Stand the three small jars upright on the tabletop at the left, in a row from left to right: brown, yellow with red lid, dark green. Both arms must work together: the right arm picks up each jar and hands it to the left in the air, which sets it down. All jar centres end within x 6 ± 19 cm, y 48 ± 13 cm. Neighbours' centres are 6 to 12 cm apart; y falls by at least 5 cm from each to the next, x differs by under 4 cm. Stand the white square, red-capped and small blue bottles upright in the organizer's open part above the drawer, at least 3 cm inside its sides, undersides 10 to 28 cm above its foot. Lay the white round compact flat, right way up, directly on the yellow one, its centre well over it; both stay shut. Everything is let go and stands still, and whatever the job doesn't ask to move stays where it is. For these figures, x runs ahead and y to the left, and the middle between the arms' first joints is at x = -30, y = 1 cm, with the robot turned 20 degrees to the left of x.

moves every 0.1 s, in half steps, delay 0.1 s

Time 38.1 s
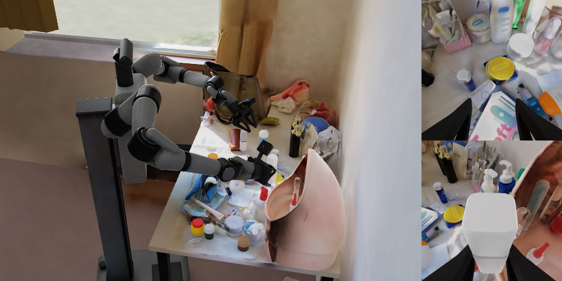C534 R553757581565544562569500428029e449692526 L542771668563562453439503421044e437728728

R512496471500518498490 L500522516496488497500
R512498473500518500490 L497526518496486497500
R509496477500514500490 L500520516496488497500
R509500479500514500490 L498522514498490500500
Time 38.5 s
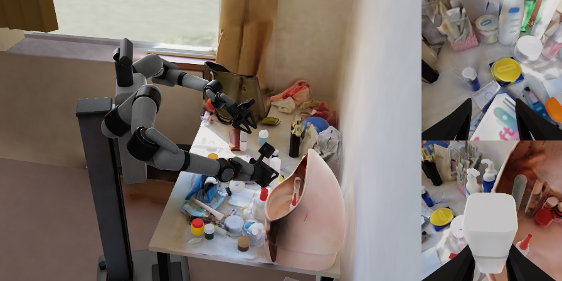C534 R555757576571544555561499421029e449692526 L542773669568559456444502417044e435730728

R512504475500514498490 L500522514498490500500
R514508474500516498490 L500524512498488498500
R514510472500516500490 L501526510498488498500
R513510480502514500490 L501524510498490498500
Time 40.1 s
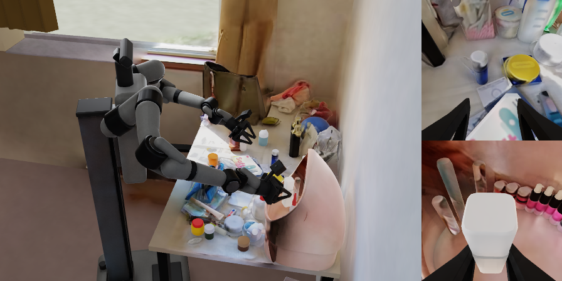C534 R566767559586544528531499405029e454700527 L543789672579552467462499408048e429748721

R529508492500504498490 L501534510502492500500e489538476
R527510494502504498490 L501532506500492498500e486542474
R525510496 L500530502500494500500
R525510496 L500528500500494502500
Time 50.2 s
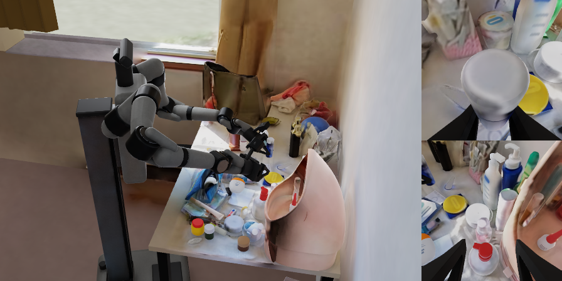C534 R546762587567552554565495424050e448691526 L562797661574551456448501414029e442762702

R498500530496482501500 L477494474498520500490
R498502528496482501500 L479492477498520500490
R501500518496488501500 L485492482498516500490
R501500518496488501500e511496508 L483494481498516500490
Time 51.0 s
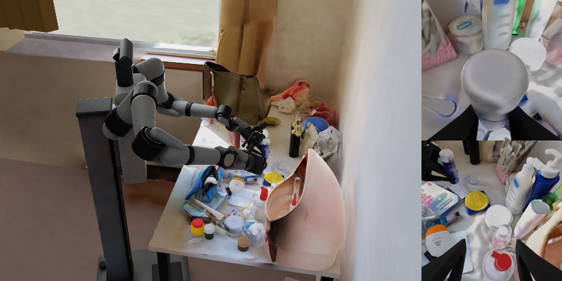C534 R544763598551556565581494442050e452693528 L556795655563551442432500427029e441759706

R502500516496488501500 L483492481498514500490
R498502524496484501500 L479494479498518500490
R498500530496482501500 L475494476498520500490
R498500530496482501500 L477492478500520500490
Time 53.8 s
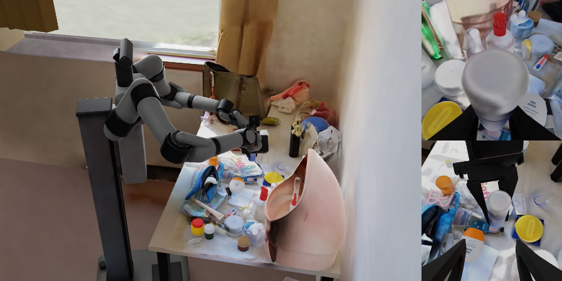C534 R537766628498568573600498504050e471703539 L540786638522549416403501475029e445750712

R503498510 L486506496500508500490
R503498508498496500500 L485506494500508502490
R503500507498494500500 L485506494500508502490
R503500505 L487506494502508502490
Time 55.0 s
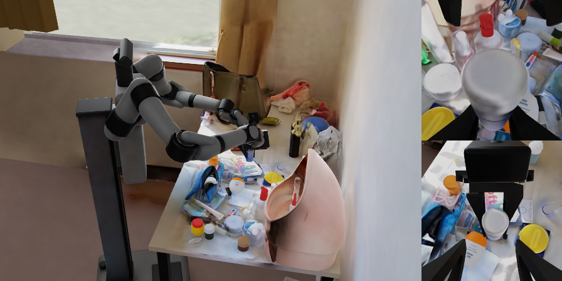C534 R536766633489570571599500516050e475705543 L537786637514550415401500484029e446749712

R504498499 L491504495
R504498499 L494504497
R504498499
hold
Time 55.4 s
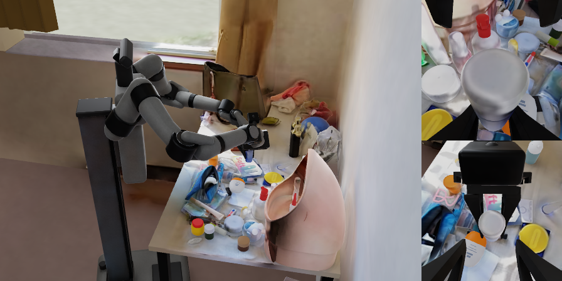C534 R537766633489570571599500516050e475705543 L536786636513550414401500485029e446749712

hold
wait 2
R499508510
R495516518498500500500
R495516518
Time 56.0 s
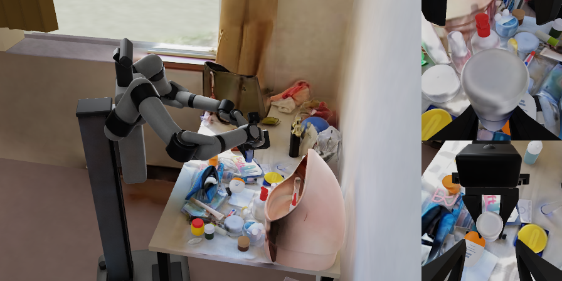C534 R537766634489570570599499516050e475706543 L536786636513550414401500486029e446749712

R495518518
R493524517498502500500
R493528521
R491524517
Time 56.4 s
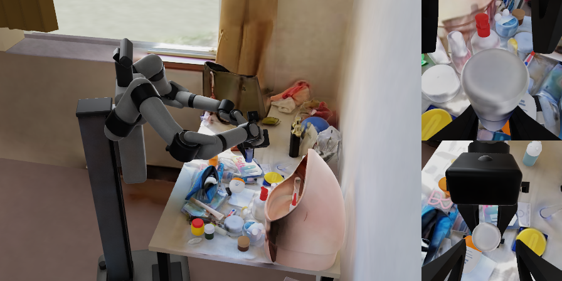C534 R537768637491571570599497516050e477707545 L536786636513550414401500486029e446749712

R494524515
R496526512
R495522509498500500492
R493516503498500502492
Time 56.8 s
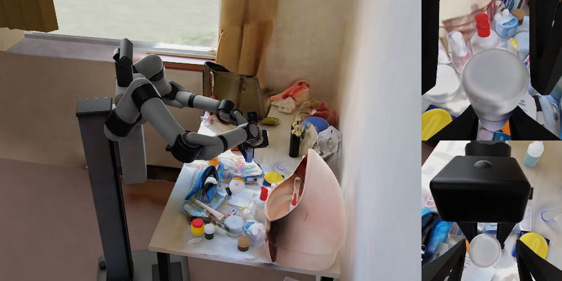C534 R537770640491571570599497516049e478709547 L536786636513550414401500486029e446749712

R496510499500502502484
R498508498500502500484
R498508500500502500484
R500506498500502500484 L500496498
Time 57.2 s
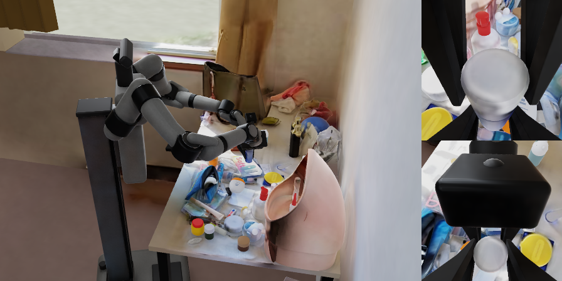C534 R536772641490571569599498517030e478709547 L536787636513550415401500485029e446749712

R502504498500502500492
R502504498500502500492
R502502500500502500492 L500498500500500500519
L500498500500500500519
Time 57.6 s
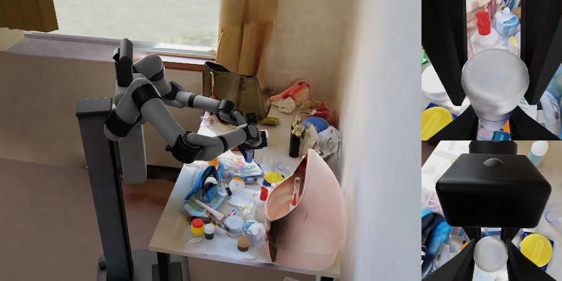C534 R536772641490571570599498516030e478710547 L536787637513551415401500485031e446749712

L500498502500500500515
R496500499 L499496504
R498500488 L499496506
R499500478 L499494506
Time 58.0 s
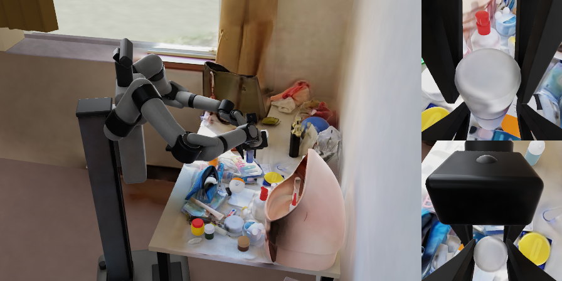C534 R536772641491571570599497515030e478710547 L536787637513551415401500485046e446749712

R501500468 L499496508
R501498480 L499498508
R503496480500502500490 L499498510
R503492476500504500490 L501496510
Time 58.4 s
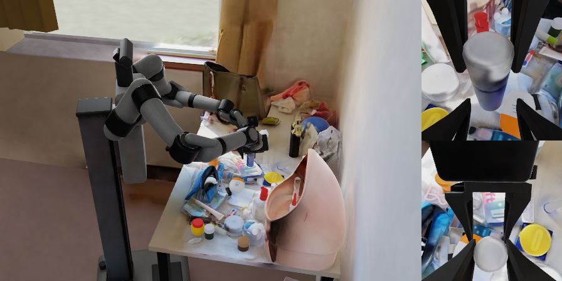C534 R537773636491572569599498514030e476708545 L536786636512550414401500486046e446749712

R504490470502506500490 L500496512
R506488473502506498490 L502494512
R507488479 L502494512
R507486479502508498490 L500492512
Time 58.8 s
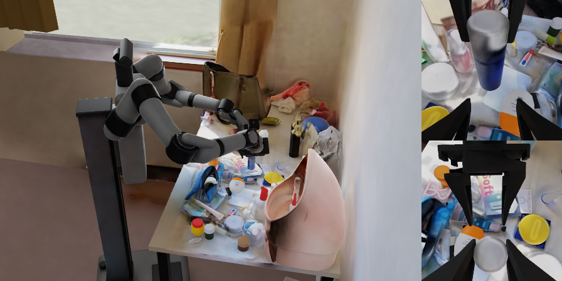C534 R538773630494572569599499510030e474707542 L535786637512550414401500486046e446749713

R509482477502514500490 L500492514
R510482475500516500490 L502492514
R512482473500516498490 L502494514
R511482477502514498490 L500494514
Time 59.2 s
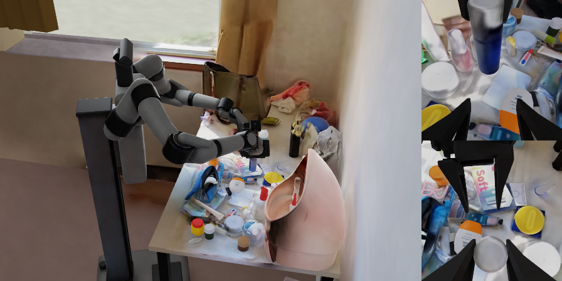C534 R539771625500572570600499502030e472705540 L535785639512550414401500486046e445748713

R511480477500514498490 L502492514
R512480475500514498490 L502494514
R511476477500514498490 L500494512
R514478474500514498490 L500492512
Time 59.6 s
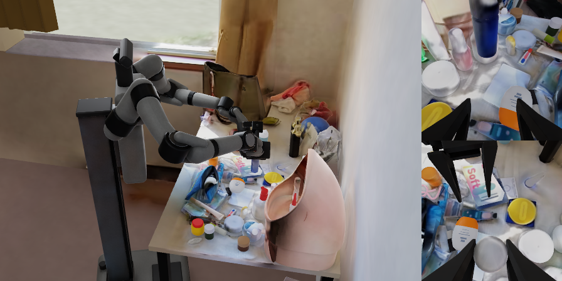C534 R541769620507572570600499491030e469702538 L535785640512551415401499486046e445748714

R514478476500514498490 L500492512
R513478478502514498490 L500492514
R511478477502516498490 L500492514
R514478476500516498490 L500494514
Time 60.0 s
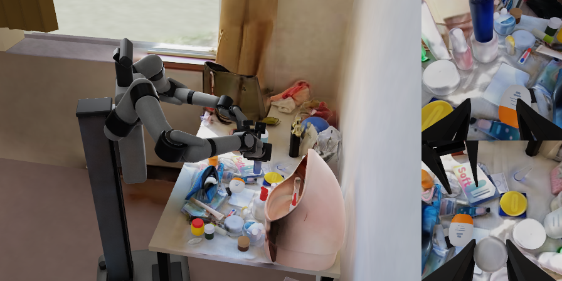C534 R543767615514571569598499481030e467700536 L535784641512550414401500486046e444747715

R512480473500514498490 L500494512
R513478478500514498490 L500494512
R511478477500514498490 L498494512
R513476478500514498490 L498494512
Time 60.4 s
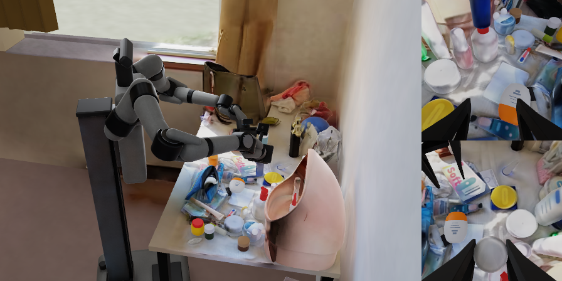C534 R545765610521571567596500471030e464698534 L534783642512551415401500486046e444746716

R514476476500516498490 L498494512
R514478476500516498490 L496494512
R511478477500514498490 L496494512
R511478477500514498490 L497496510
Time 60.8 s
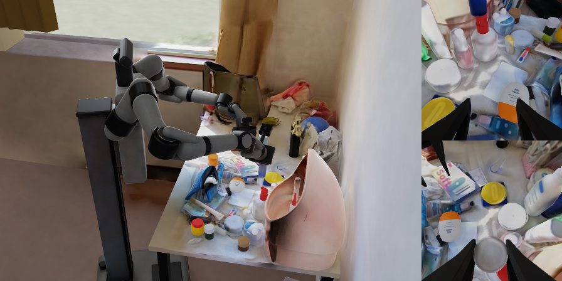C534 R548762605528571564592500461030e462695533 L534782643512551415401500486046e443746717

R512478475500514498490 L495500509
R512478475500514498490 L495500507
R512478475500514498490 L495500509
R511478477501514496490 L495498509
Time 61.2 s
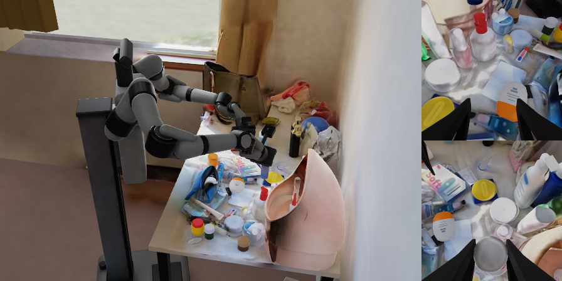C534 R550760599534572561587500451030e460693532 L533781644512551415401500486046e442745717

R513476480501514496490 L495498509
R511478477502514498490 L495500509
R514476476502514498490 L495500507
R514478474500516498490 L495500507
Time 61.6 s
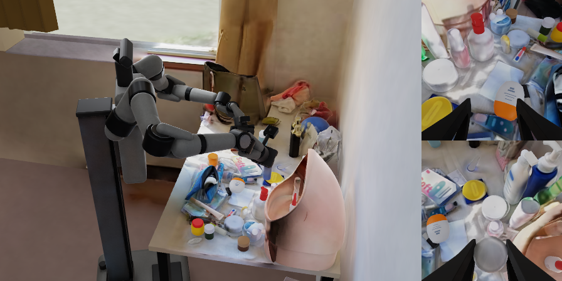C534 R552758595540571558583500444030e458692532 L532781644511551414401500487046e441745718

R514478476500516498490 L497500508
R512478475500514498490 L497500508498496500505
R512478473500514498490 L495502507498496500505
R514478472500516498490 L495502507
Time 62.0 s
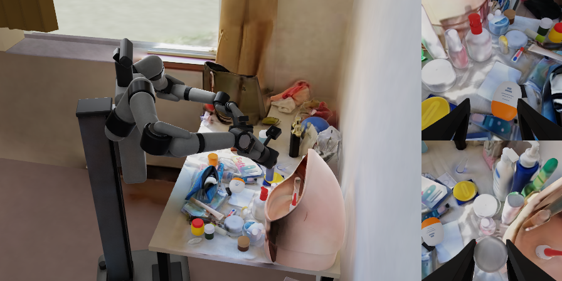C534 R554755590546571554576500435030e457690531 L530781644511550414401500487049e440745719

R514478472500516498490 L495500505
R514480474500516498490 L497500506
R514486472498516498490 L495500505
R515490470498516498490 L495502507
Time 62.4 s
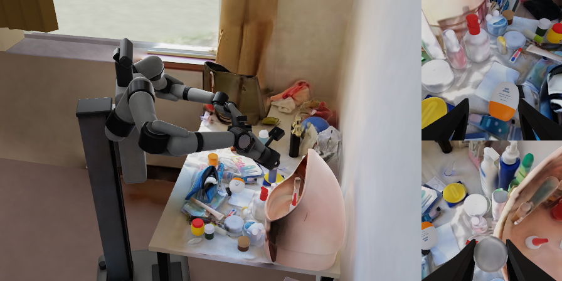C534 R556753585552571548568500427030e456689531 L529781644511550414401500487050e439745719

R513494470500518498490 L495502505
R513494470500518498490 L495502505
R512496471500516500490 L495502505
R512504473502514500490 L495502505
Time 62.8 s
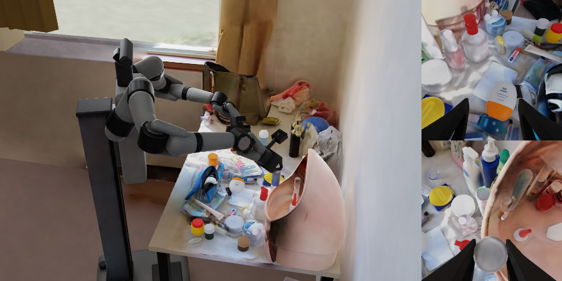C534 R558753579557571541559499419030e455689530 L527781644511550414401500487050e438745720

R510510475502514498490 L495502507
R509514477500514498490 L493502505e486506502
R507516477500514500490 L493502505498496500500e486508502
R509514477502512500490 L493504505
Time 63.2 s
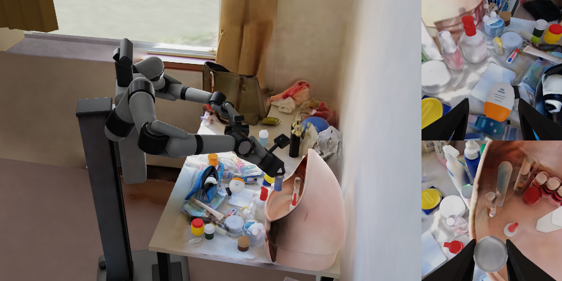C534 R560755574561571535551499414030e455689530 L526780644512549413401500487050e437745721

R509516483502512498490 L493508507500498500505
R509518483500512498490 L497504508500496500505
R506522485502510500490 L495500505
R506524485502510500490 L495500505
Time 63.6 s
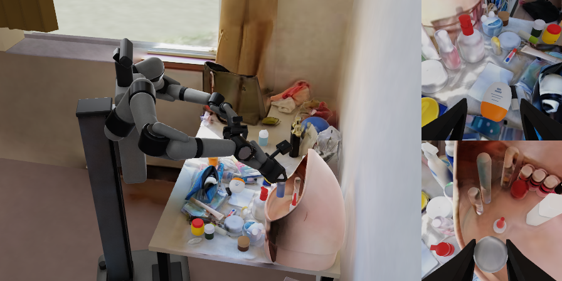C534 R562758569564570530544498410030e456691530 L524781644512548413401500487054e435746721

R506524485502510500490 L495502505
R506524489502510500490 L497504508
R506524487502510500490 L495502505
R506524487502510500490 L495502507
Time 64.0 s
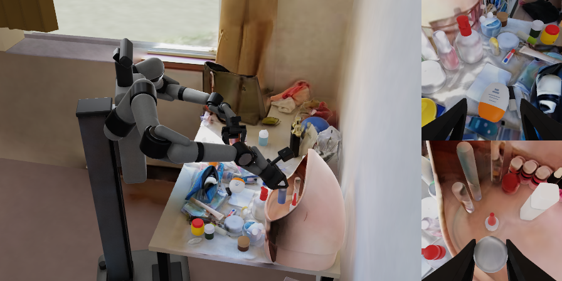C534 R563762565566571525537499407030e457693530 L523781643512548413401500487054e434745722

R506524485500510500490 L495502505
R508522487500508498490 L497502508
R510522487502508498490 L497502506
R512522486502508500490 L497502506
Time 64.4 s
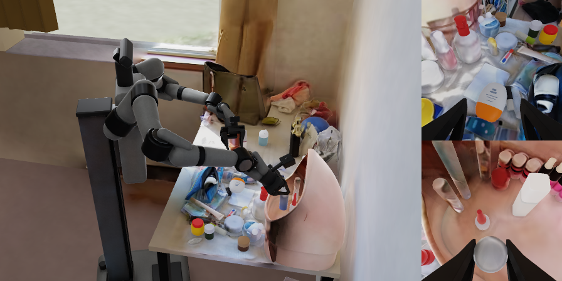C534 R565767561568570521531499405030e458695530 L521781643512548413401500487054e433745722

R514518486502508500490 L497502506
R516514490502506498490 L495502505
R516508490502506498490 L497502508
R513508492 L499502506
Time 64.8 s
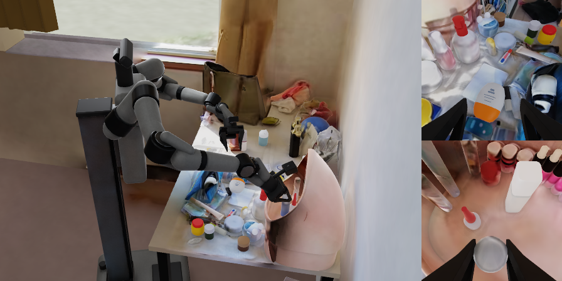C534 R566771558568571518526499403030e460698531 L520781643512548413401500487054e432745723

R513506496 L501502506
R514506498 L499502506
R514504500 L499502506
R514504500 L501502506
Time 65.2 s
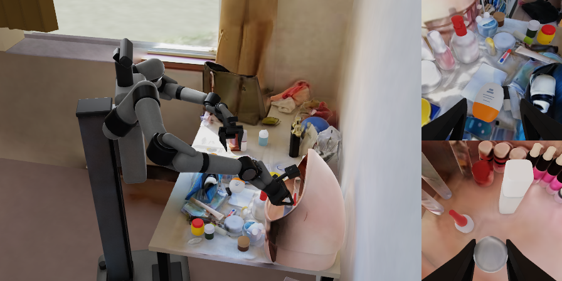C534 R568773555569571516524499403030e461700532 L520781643512548413401500487054e432745723

R514504502 L501502506
R512504502500500498490 L501502506
R510504503 L501502506
R510502501 L499502504
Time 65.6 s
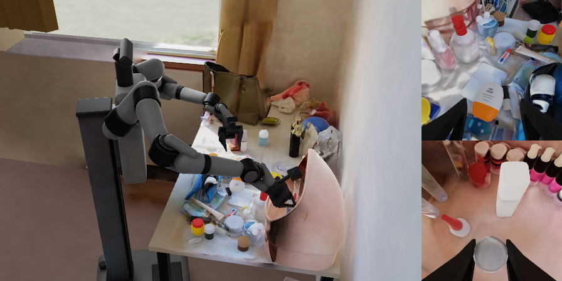C534 R570775555569571516524499403030e463701532 L519781643512548413401500486054e431745723

R512500500e509496509
R510500501e509494509
R507498507
R511494510 L500500502498500500500
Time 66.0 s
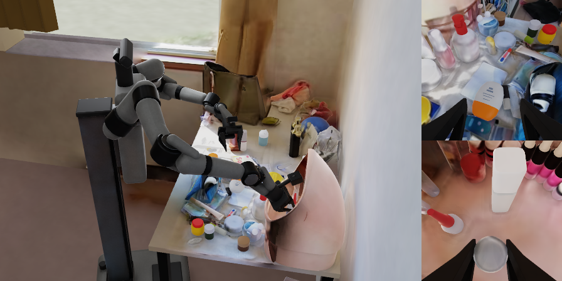C534 R570778553568572515523498403030e464702533 L519781643513548413401500486054e431745723

R507500507
R505506507 L498500500
R505506507 L498500500
R505506507
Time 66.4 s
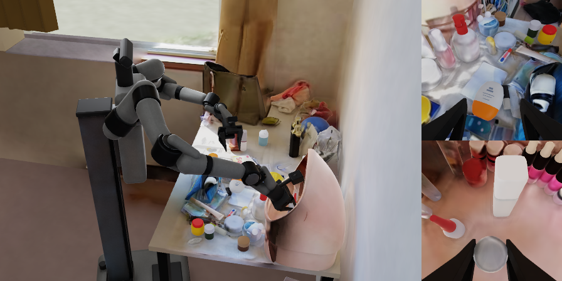C534 R572778554569571516523499403030e464702534 L519781644513548413401500485054e431745723

R503506507 L496500499
R501504506
R501504506
R501504506
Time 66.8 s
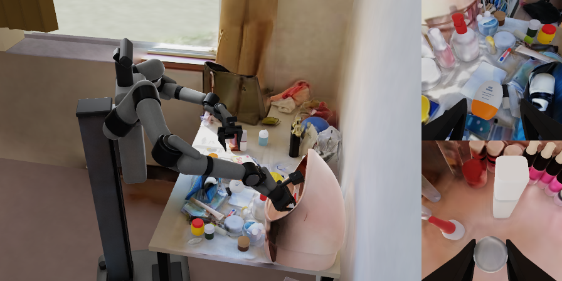C534 R572778554569571516523499403030e465703534 L519782644513548413401500485054e431745723

R501504506 L500496498
R499504506
R499502506
R499502504
R499502504
R497504504
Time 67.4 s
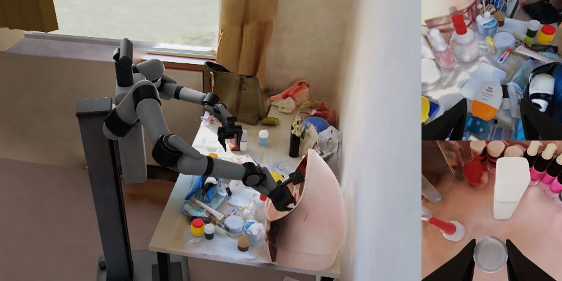C534 R572778554569570516524499403030e465703534 L519782644513548413401500485054e431745723

hold
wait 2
R500500500500500500520
R500500500500500500520
R498498500500500500516
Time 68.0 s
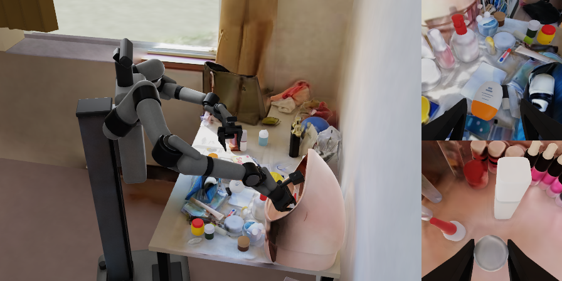C534 R572779554569570517524499403039e465703534 L519782644513548413401500485054e431745723

R501492496
R493482495
R485478494
R479472489
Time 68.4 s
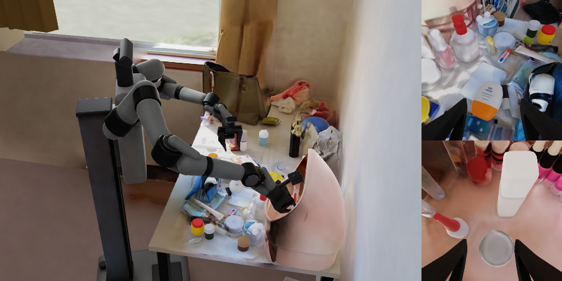C534 R571779555568571518525500403048e464703533 L519782644513548413401500485054e431745723

R482468485
R482468487
R481470489
R481472491
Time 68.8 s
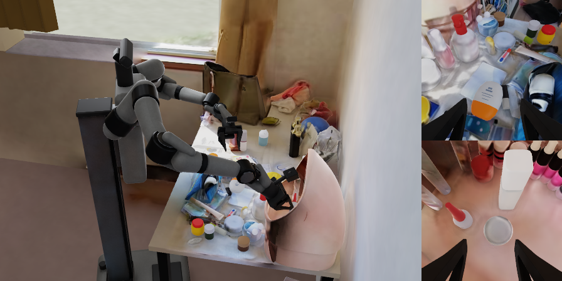C534 R566774554568571518525500403048e460698531 L519782644513548413401500485054e431745723

R483470489
R485474490
R484476496
R483476504
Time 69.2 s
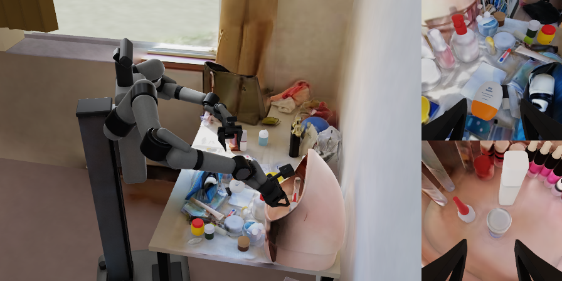C534 R563771554568571518525500403048e457694530 L519782644513548413401500485054e431745723

R481476507
R481474507
R483476504
R485480508
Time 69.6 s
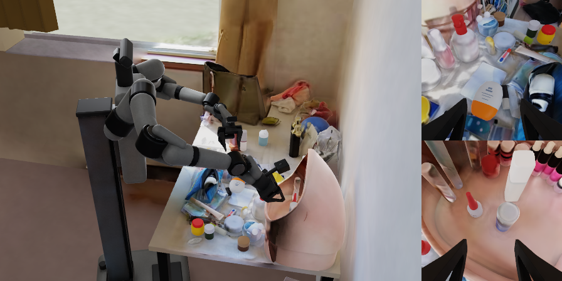C534 R559768556568571518525500403048e454692529 L519782644513548413401500485054e431745723

R484482512
R484482516
R484482516
R486482510e489478506
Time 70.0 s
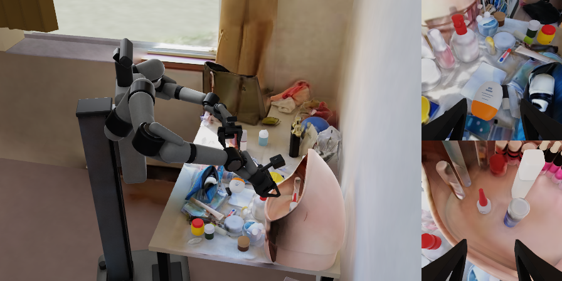C534 R555765560568571518525500403048e452689529 L519782644513548413401500485054e431745723

R482486510500498498500e485478506
R485480508499492496500
R484478514501490496500
R475486508498490498500
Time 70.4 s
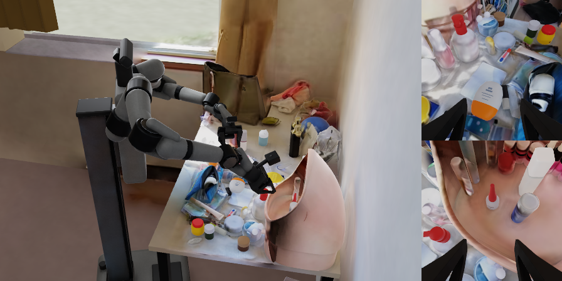C534 R551764563568571520528500404048e450686530 L519782644513548413401500485054e431745723

R484494502
R484498496500490498500
R481502489500482498500
R474508484498478500500
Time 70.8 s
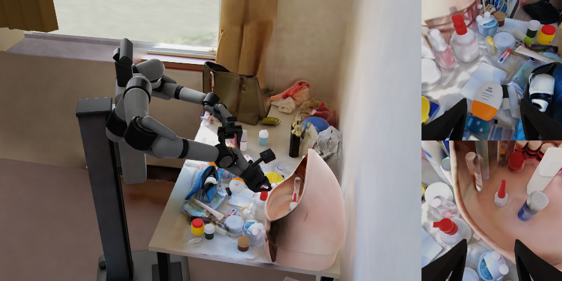C534 R548763565567570525534500406048e447684529 L519782644513548413401500485054e431745723

R480504485498486500500
R482504487500484500500
R480510487500480500500
R477514480500478500500
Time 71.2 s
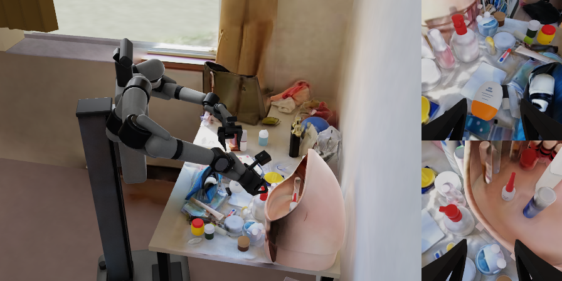C534 R543764564562570535549500413048e443682529 L519782644513548413401500485054e431745723

R481514477498486500500
R481512477498486500500
R480512483500480500500
R475516478498478500500
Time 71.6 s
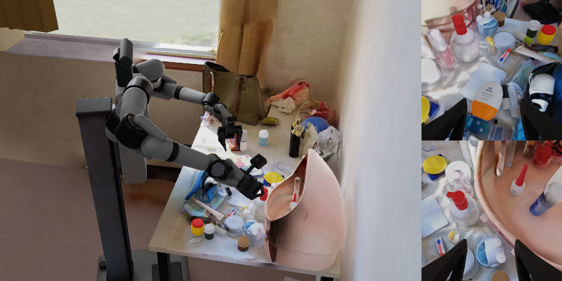C534 R539767562557570544561500421048e440682528 L519782644513548413401500485054e431745723

R481514479498486500500
R481512481500486500505
R481512481500480500505
R475516476498478500500
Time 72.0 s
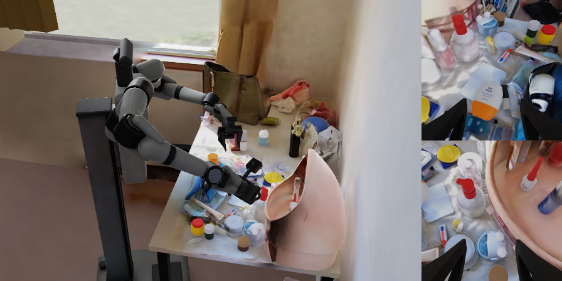C534 R535769560550570551572500430050e439682528 L519782644513548413401500485054e431745723

R481514481498486500500
R480514483498486502500
R478514483500480500500
R477516478500478500500
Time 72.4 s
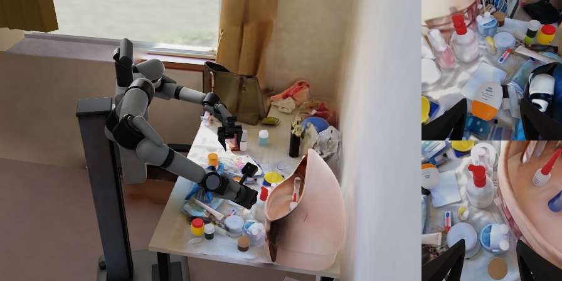C534 R531772557543570557580500441052e439682528 L519782644513548413401500485054e431745723

R483512481498484500500
R482510483498484500500
R482510483498480500500
R479514479498478500500
